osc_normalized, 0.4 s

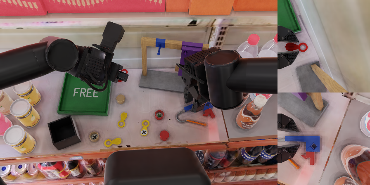R 418 -142 22, 0 0 -100, -90 -43 0, 30. L 513 101 52, 42 -18 -89, -40 -92 0, 21. Camera 1 -2 852, 49 4 -87, 2 -100 -4

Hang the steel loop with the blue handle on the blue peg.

[-0.003, -0.001, -0.031, 0.003, -0.007, -0.001, 0.97, 0.000, 0.000, 0.000, 0.000, 0.000, 0.000, 0.86]
